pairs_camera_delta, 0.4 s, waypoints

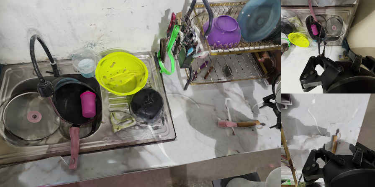R 551 107 789, -7 44 89, 20 88 -42, 88. L -435 22 396, -12 -5 99, -99 13 -11, 87. Camera 794, 7 -45 -89

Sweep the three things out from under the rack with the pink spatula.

R: position x=+1 y=+30 z=+58 rotation rx=-0.1 ry=+0.7 rz=-0.2 grip=-39
